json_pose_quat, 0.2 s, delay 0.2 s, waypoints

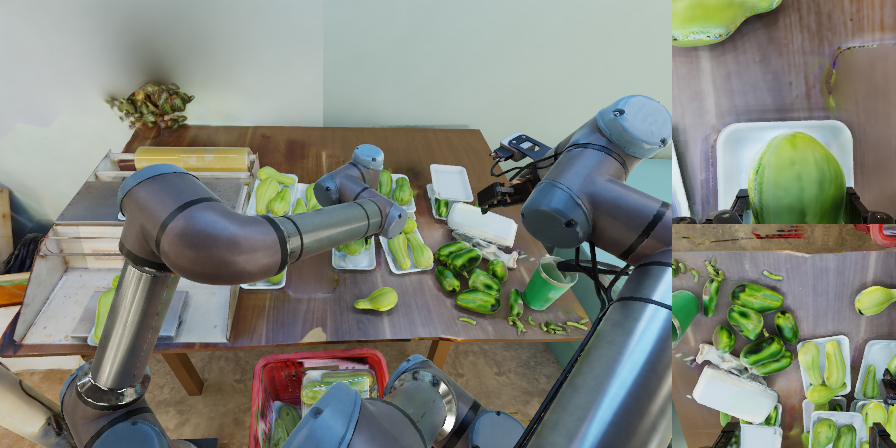R 372 -370 420, 47 0 -88, 3 100 2, 88. L 583 -105 90, 0 5 -100, 10 99 5, 65. Camera -128 -4 898, 69 -4 -72, -3 -100 3
{"right": {"position": [0.372, -0.370, 0.420], "rotation": [0.243, 0.015, 0.970, 0.006], "gripper": 0.088}, "left": {"position": [0.583, -0.105, 0.090], "rotation": [0.000, -0.048, -0.999, -0.024], "gripper": 0.065}}

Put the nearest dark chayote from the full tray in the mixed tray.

{"left": {"position": [0.582, -0.105, 0.102], "rotation": [-0.005, -0.046, -0.999, -0.024]}}
